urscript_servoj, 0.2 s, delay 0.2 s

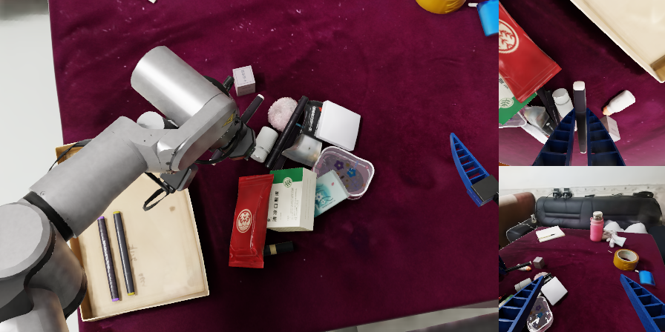R joints 28 -8 -31 -132 97 -51 34, 344 -307 255, 93 28 -24, 29 -96 -3, 102. L joints -73 32 -71 -68 -103 -66 86, 450 41 86, 8 -16 -98, 73 68 -5, 13. Camera 166 64 1010, 24 -5 -97, -20 -98 0
servoj([0.4870, -0.1468, -0.5379, -2.3122, 1.6860, -0.8826, 0.6012]) # right
rq_move(0) # right
servoj([-1.2728, 0.5610, -1.2397, -1.1863, -1.8043, -1.1478, 1.5086]) # left
rq_move(222) # left

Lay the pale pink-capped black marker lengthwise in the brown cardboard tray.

servoj([-1.1831, 0.7653, -1.2643, -1.5579, -1.9364, -1.1487, 1.1033]) # left
rq_move(240) # left
